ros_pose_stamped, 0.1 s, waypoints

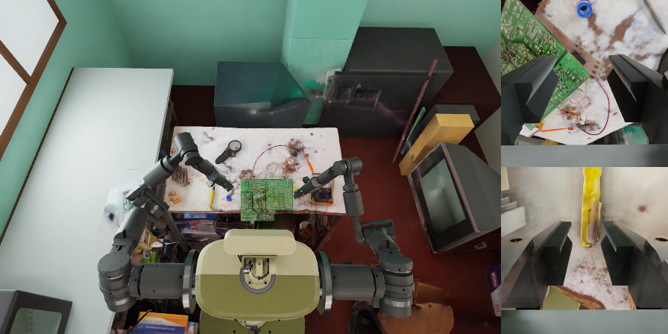R 466 -221 32, 9 30 -95, 44 -87 -23, 25. L 449 122 194, 22 -27 -94, 77 64 -1, 42. Camera -141 26 1375, 49 -1 -87, 1 -100 1
right_pose: {position: {x: 0.4658, y: -0.2209, z: 0.0323}, orientation: {x: -0.963, y: -0.217, z: -0.078, w: 0.140}}
right_gripper: {position: 0.0250}
left_pose: {position: {x: 0.4493, y: 0.1220, z: 0.1936}, orientation: {x: 0.417, y: 0.892, z: -0.078, w: 0.159}}
left_gripper: {position: 0.0415}

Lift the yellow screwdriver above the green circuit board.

right_pose: {position: {x: 0.4662, y: -0.2197, z: 0.0201}, orientation: {x: -0.963, y: -0.217, z: -0.078, w: 0.139}}
right_gripper: {position: 0.0245}
left_pose: {position: {x: 0.4486, y: 0.1242, z: 0.1899}, orientation: {x: 0.414, y: 0.894, z: -0.075, w: 0.155}}
left_gripper: {position: 0.0434}
